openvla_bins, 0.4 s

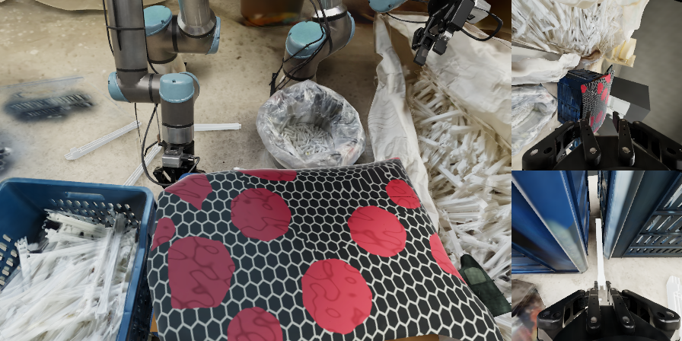R -202 75 892, -8 88 47, -100 -9 -1, 18. L 354 -238 678, -40 90 -18, 22 -10 -97, 49. Camera 842, 6 -54 -84

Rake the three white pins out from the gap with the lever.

127 136 134 127 127 129 0 128 128 128 128 128 128 141
